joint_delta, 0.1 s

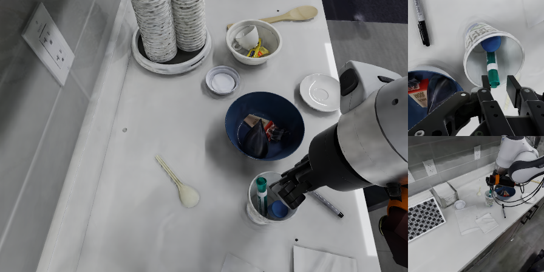R joints 28 12 -11 -115 -9 140 71, 628 178 169, 26 -4 -96, 70 70 16, 27. Camera 748 307 573, 3 -45 -89, -100 -5 0

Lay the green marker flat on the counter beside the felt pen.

R500528500499501528510501
